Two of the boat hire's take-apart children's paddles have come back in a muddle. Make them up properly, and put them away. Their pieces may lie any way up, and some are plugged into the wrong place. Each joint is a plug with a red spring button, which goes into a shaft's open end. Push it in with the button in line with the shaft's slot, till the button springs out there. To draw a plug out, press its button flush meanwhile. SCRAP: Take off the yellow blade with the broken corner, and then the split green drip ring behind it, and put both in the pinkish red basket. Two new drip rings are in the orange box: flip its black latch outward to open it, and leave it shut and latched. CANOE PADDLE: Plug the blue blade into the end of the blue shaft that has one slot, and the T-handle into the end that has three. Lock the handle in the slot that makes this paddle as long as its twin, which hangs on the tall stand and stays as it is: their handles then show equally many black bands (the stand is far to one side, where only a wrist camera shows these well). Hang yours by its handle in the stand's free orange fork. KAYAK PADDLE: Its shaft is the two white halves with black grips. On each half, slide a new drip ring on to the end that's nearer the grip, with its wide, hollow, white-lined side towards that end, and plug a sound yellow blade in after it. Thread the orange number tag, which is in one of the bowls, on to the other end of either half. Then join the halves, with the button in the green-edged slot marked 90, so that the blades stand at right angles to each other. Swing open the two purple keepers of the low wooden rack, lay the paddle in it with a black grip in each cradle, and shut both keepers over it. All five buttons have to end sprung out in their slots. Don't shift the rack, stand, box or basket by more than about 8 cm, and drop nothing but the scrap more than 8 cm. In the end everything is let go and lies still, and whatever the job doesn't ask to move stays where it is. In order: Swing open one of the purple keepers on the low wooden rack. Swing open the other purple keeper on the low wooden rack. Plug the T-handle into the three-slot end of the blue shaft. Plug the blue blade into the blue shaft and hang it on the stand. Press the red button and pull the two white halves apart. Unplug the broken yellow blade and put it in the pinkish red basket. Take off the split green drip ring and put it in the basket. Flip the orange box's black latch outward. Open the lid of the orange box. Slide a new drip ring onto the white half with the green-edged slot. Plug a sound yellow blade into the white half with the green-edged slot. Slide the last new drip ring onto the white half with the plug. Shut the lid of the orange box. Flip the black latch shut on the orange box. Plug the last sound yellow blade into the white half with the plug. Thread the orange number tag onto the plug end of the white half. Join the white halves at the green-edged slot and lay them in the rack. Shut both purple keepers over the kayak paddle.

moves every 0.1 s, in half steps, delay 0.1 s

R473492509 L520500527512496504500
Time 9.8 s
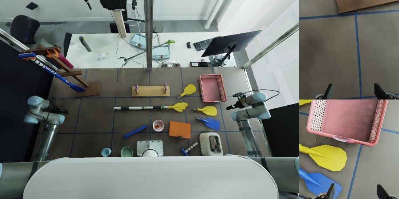C572 R697782320495600497597506524088 L289780306500600491600500494088

R444484516 L538500551524492505500
R394468532 L570490597545486510500
R352454545 L597480631562482514500
R319444555 L617460659577476518500
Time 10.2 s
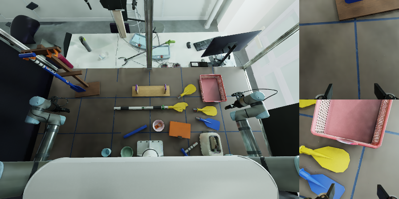C572 R689780322495600497597506523088 L294780314496600502600504498088

R297438559 L632442675587474518500
R285436562 L638414679594472520500
R280436564 L642392677598470518500
R276440566500504500500 L639366666601470519500
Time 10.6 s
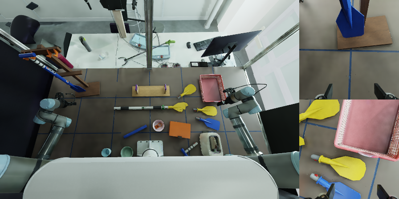C572 R665773330495600497597506523088 L308773335484592536599512511088

R274444566500506500500 L638346653601470519500
R271454570500510500493 L637326634601472519500
R270462572502514499493 L634310616601472519500
R270474577501520497487 L632300591598472518500
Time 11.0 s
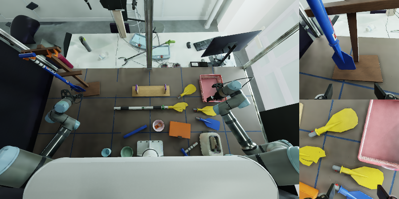C572 R642767337495600497598506521088 L322758351472572564595513527088

R271482579501526497487 L628292569596472519500
R272496582501532497484 L616306545585476517500
R273506584501536497485 L606320526576478516500
R274518586500540496480 L589348511562482514500
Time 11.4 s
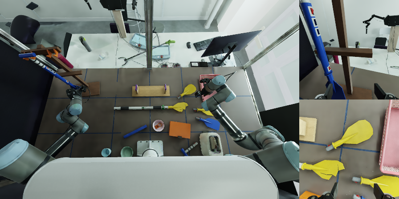C572 R612765348496600498599504510074 L338732362457536583590506544088

R275526588500544496482 L574372502552486511500
R277532589500548496477 L553410498535490507500
R277536589500550496480 L533442497524494505500
R278540591500550496477 L521468498514498503500
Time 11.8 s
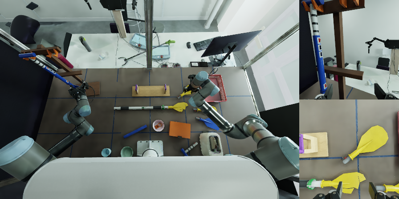C572 R585768359497600499600502491056 L346718362451518585587501549088

R280540590500550496480 L511484500507500501500
R296538583500548496480 L506492500
R312534575501544497483 L504494500
R347528560501536497487 L503496501
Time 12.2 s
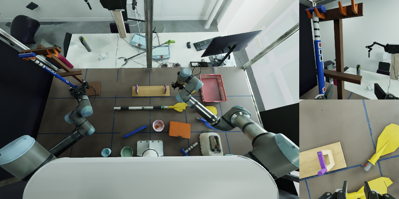C572 R563773368499600499596501473038 L347716362451515586587500550088

R377522548501528497490
R418514532502518499495
R447508519502510499500
R470504510
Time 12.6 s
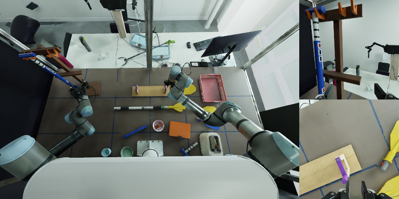C572 R548776374500600499592500461027 L348716362451515586587500549088

R484502504
R490500502
R494500500
R496498502
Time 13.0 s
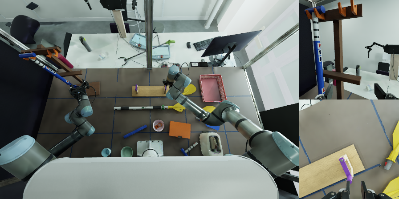C572 R545776375500600500591500459026 L348716362451515586587500549088

hold
hold
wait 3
R488520498 L524518496487502495500
R476540499 L550534495474504489500
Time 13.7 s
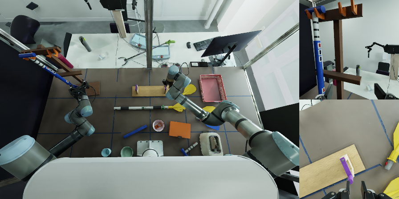C572 R545776375500600500591500460026 L347716362451515586587500549088

R475564497 L595564494450510479500
R480580498 L632586489431514470500
R470572501500516500500 L661606488416518463500
R458560504500532500500 L681618484407520458500
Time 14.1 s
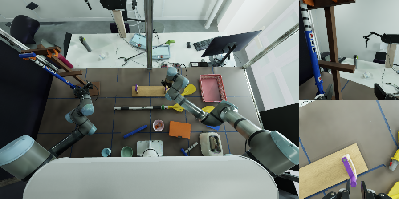C572 R542784375500600500591500459026 L359724362457538582589503546088

R443540515499554498500 L694622483402520456500
R428524525500570500500 L702622482402520456500
R426514541500582500500 L705620489407516458493
R427508554500588500500 L709614494414514459493
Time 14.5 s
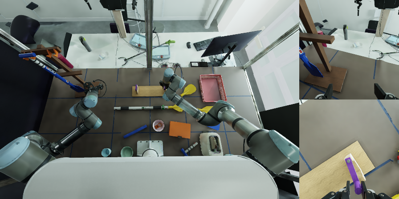C572 R535788378500600500580500439026 L381740360473574562593503537088

R440504564500586500500 L712606506425508464485
R453502569500584500500 L714600516433504467485
R468500569500576500500 L716592526441498472480
R482498568500568500500 L715588535450494477481
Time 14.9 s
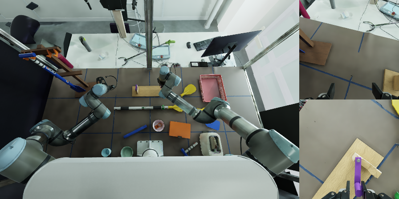C572 R529789384500600500557500418026 L403752361485591539594501534077

R492498559500558500500 L718584541456490481476
R498498553500548500500 L719584544461488484477
R501498540500536500500 L718582547463488485476
R504498531500528500500 L716580548466488486477
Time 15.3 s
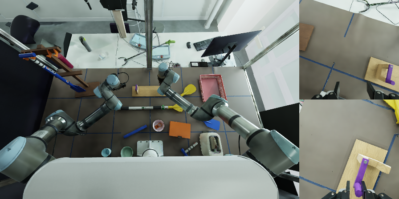C572 R527789391500600500535500406026 L428763366492598520593500537056

R504478520500518500500 L699572544469488487480
R503456514500512500500 L683566540471490488481
R501434508500506500500 L647552531477492490488
R500416504 L618542523482494492489
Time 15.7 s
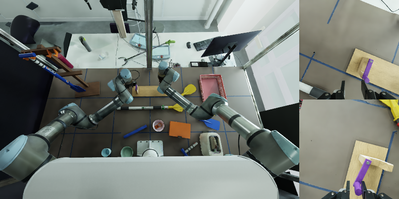C572 R527787394501600500526499403026 L452772372497600506591500542035

R499418503500502500509 L581528514489496494500
R501428502500500500509 L552518507492498497500
R501448502500500500509 L531508502
R501466502501500502509 L518504501
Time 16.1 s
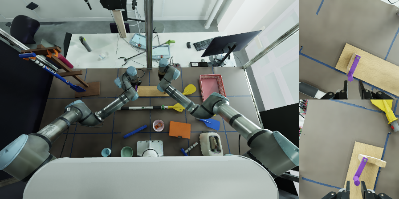C572 R527778394501600499525499403032 L463776374499600500590501544027

R501480502 L511502500
R501488502 L508500499
R501494502 L506500498
R503496501 L504500498
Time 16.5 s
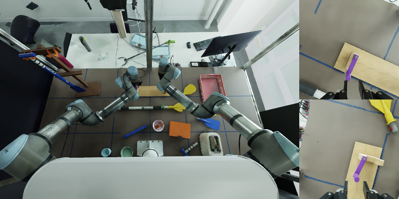C572 R527775394500600500525500403035 L464776374499600499590501544027

R504498500
hold
hold
hold
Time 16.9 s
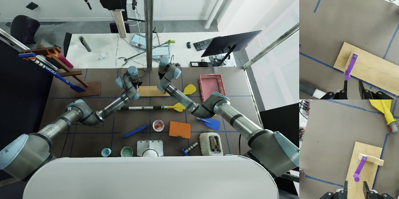C572 R527775394500600500525500403035 L465777374500600499590501544027

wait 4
L486520497502498499500
L472540496
L472564496
L477582496
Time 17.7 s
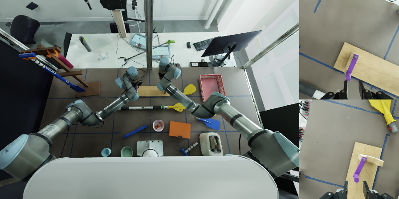C572 R527775394500600500525500403035 L463778374500600500590500544027

L500574500500484500495
L521566504500470500495
L544544517500448500495
L563526528500432500490
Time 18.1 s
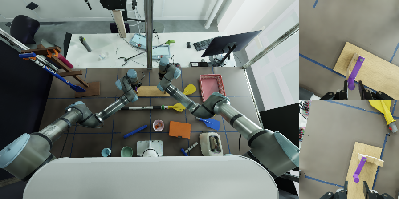C572 R528775394500600500525500403035 L462787374500600500587500549025

L572512544500420500500
L571506557500414500500
L560502566500414500500
L547500574500416500505
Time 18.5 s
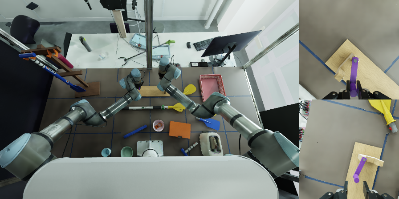C572 R528775394500600500525500403035 L471789380500600500565500576017

L531498571500424500505
L516496571500430500505
L506496562500442500505
L500496554500450500500
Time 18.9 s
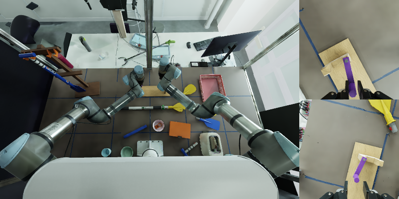C572 R528775394500600500525500403035 L475790388500600500538500592022

L498496542500462500500
L496496532500472500500
L496476523500482500500
L497456514502490499500
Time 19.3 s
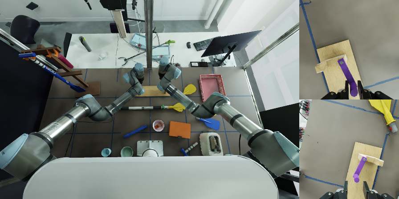C572 R527775394500600500525500403035 L475790392500600500525500597022

L497432510502494499507
L499416507502496499507
L497420503500498500513
L494430502500498500513
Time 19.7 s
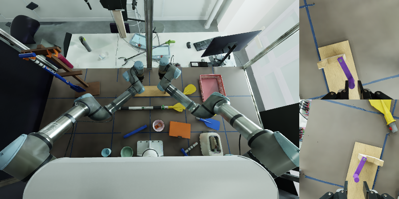C572 R527775394500600500525500403035 L475783393500600500522500598026

L494450502500498500507
L494468502500500500506
L494482502
L494492502
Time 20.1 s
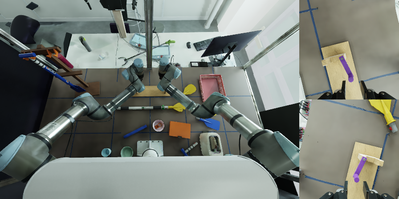C572 R527775394500600500525500403035 L475776393500600500522500598036

L494496502
L494498502
L496498502
hold
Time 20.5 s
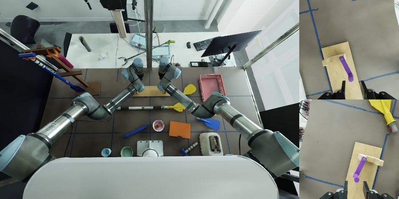C572 R527775394500600500525500403035 L475776393500600500522500598036

hold
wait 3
R515500472 L494500470
R527500446 L487500441
R555500397 L475498387
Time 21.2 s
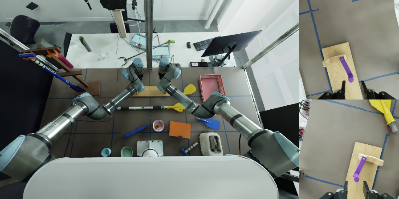C572 R528774393500600500525500403035 L474775392500600501522499598036

R580500357 L469500340
R597498324 L461498304
R608498304 L455496280
R615496291 L452496267
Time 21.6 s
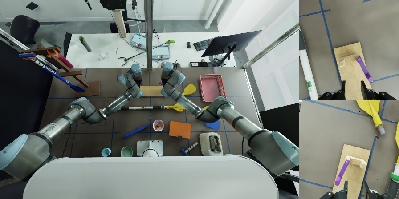C572 R535774379500600500525500403035 L470775376500600501522499598036

R617496285 L450494261
R618496281 L450496257500506500500
R617496279501500497500 L450498257500512500500
R612498277500498496500 L455508257502536499500
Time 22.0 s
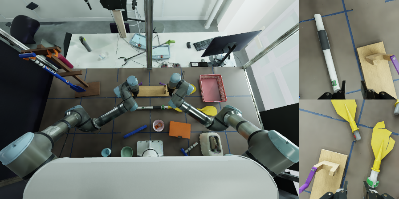C572 R550774350500600500525500403035 L464774345500600501523499597036

R607500277502496495500 L460518259504558500500
R600504273503492492500 L471530276507586501505
R594508271503490490500 L480538294509604501505
R587512270504486488500 L489542321509618501508
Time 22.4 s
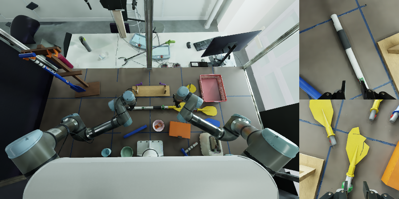C572 R561775327502600501527500404035 L460776320500600502542498591036

R582514268505484487500 L496546344509624501508
R573518267507482484500 L503548365509628501506
R569520267508478484500 L507550380511630500505
R560522268509476481500 L510550392512632502505
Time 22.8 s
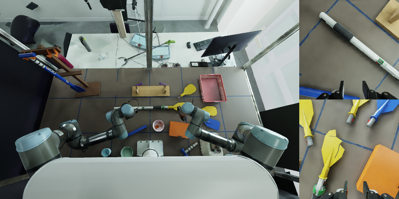C572 R571777299507600503533500406035 L459782301502600505581496559043

R556524267509474481500 L511552400512632502505
R553524266509474479500 L513552406512632502505
R552526267511472478500 L514552408511630500506
R552530267511472478500 L515552410511630500506
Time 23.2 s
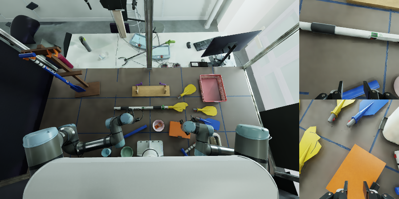C572 R577780270515599508543501410035 L460788289505600508600495508048

R550532270511472480500 L516552411511630500506
R552552278510476483507 L514552412511630500506
R553572286507480486507 L515552414512630502505
R550590315505486491514 L512548419509620501500
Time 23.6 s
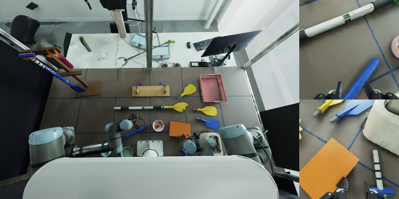C572 R583785242522597514552500415035 L461795278509599509589496455054

R547604340504490494514 L513546426509610501500
R539598378503494497512 L510538440507590501500
R531586407501496497511 L508532451505572502500
R523560441502498499506 L506522467504548500500
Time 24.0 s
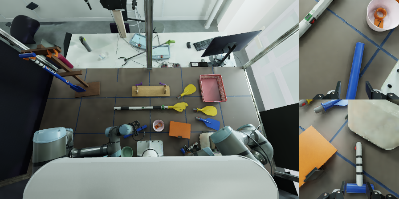C572 R589798220524596516557500418049 L462800269513599507556499417057

R516538465 L504514479503530501500
R510522483 L504508488502516499500
R508512493 L503504492500508500500
R506506498 L502504495
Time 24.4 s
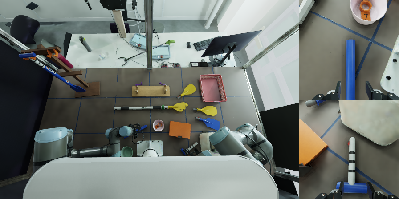C572 R590802216524596517557500418052 L463802267514599507546500411057

R504504500 L500502496
L501502497
hold
hold
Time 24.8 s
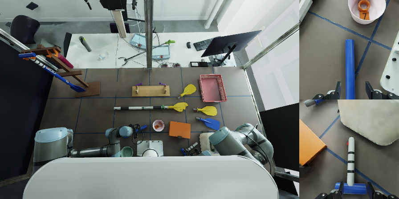C572 R591803216524595517557500418052 L463802266513599506545500411057

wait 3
R513512516 L502524506504498494500
R530524531 L505550511506498489500
R548540548499502498500 L506572515508498488500
R561552559 L507586517508498488500
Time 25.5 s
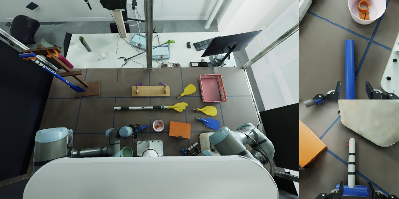C572 R593804218524595517557500418052 L464805267516598508545499411057

R560562556 L508584514507500491500
R553568550 L509578511504500494500
R543566536 L507562508
R532562526 L507548506
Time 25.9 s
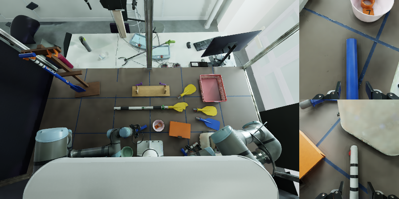C572 R599812225525595517556500417052 L465815268520598510546500411057

R522552517 L506532504502500499460
R515542511 L503520503502500499460
R511528506500502500460 L502510504500500500460
R506520504500502500460 L501504502
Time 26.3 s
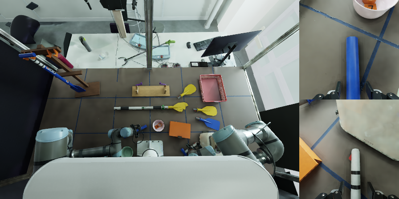C572 R602817227526595517556500417052 L465819269520597510546500411041

R503510501500502500460 L499498503500500500460
R500504500 L498496501500500500472
R499500498498500501460 L497496503500500500472
R497498497498500501475 L497496503500500500472
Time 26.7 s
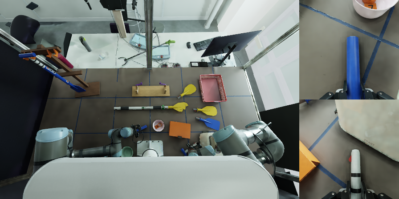C572 R603819227526595517556499417024 L465819269520597510546500411029

R497494497498500501478 L499496503
R497494497498500501478 L498496501
R498494496500500500478
R499496498
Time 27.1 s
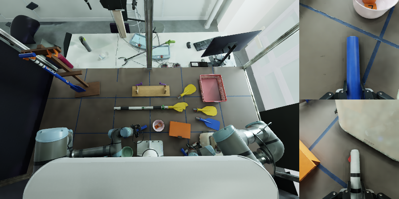C572 R602818227526595516556499417022 L465819269520597510546500411029

hold
hold
hold
hold
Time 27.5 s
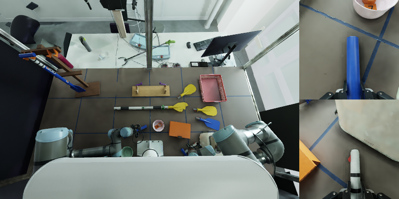C572 R602818227526595516556499417022 L465818269520597510546500411029

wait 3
R494470502 L497470508
R489438505 L495440515
R480384515498496501490 L492384529
R472340522498492501490 L491338541
R460328551492464501490 L498312568489506500490
R450328579488436503490 L506300593481512501490
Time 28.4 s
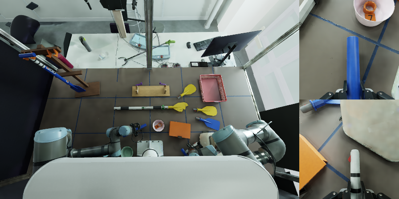C572 R599803229525595516558499418022 L464804273520598510545500411029

R445362603482408503490 L526314626466522501490
R443394620479390502490 L541330654454530499490
R444426627477378503490 L556350674444538499490
R444446631476372504490 L564366688439540499490
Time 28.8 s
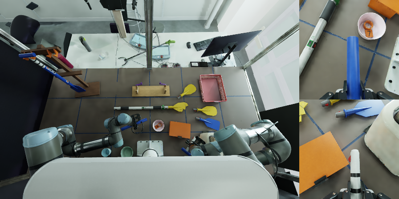C572 R593787241518597517584494446022 L467784288519598494536487408029

R442460634476370504490 L568378688436540498490
R439466637476366504490 L569386684438538497490
R439470646481360501490 L567396669442534496490
R434470657487356499490 L566406655446532496490
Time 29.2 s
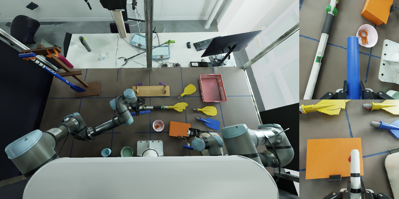C572 R587783253510598514599492485022 L473772308514594469522466409029

R429468670496352495490 L569422627457526496490
R425464682505348491490 L575434603464520497490
R420462695523350486490 L576454570477514496490
R417460705538352482490 L576468542484508498490
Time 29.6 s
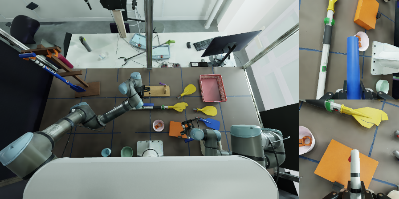C572 R579780271503599515590491542022 L482763326510585448511448416029

R415460710559362480490 L566482523491504499490
R416460712577374482490 L554490510
R418462702591392484490 L536494505
R422462690599406490490 L526498500
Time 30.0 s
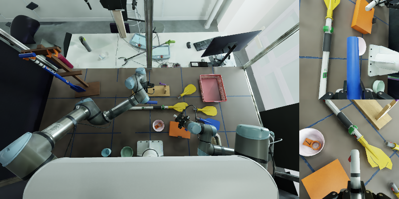C572 R569776296494592538553471579022 L489760329509583445509445417029

R430464671599420494490 L516498498
R436466654595430495490 L510498498
R439470637587440497490 L507500497
R440472624580446500490 L507500497
